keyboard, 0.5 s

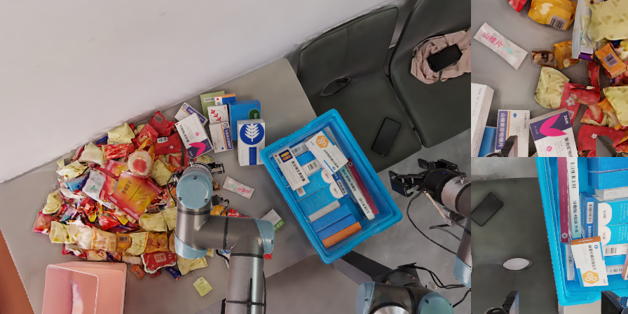R 448 893 68, -16 92 36, -93 -1 -37, 80. L -102 1022 79, -7 97 23, -97 -1 -22, 76. Camera 1248, 0 99 11, 100 -1 0

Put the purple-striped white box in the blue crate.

R> d37 r33 s20 i2 e2 j1 L> d22 f68 w94 k2 x1
